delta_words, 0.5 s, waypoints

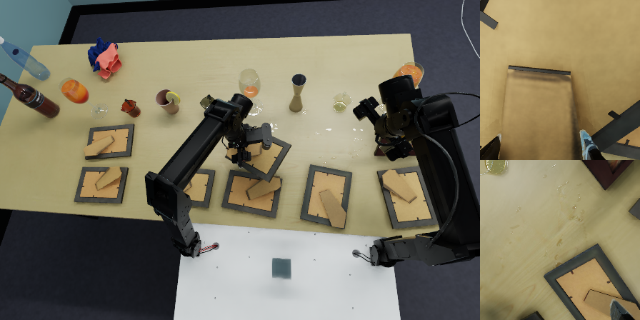R 263 702 312, -3 95 30, 55 26 -79, 86. L -94 836 331, 16 99 -4, 5 -5 -100, 55. Camera 943, -12 93 33, 99 13 0

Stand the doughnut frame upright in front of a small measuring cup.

R left 69 up 5 near 27 ccw 18 tipleft 16 open 1 L right 31 up 26 near 27 tipaway 5 cw 20 tipright 14 close 41
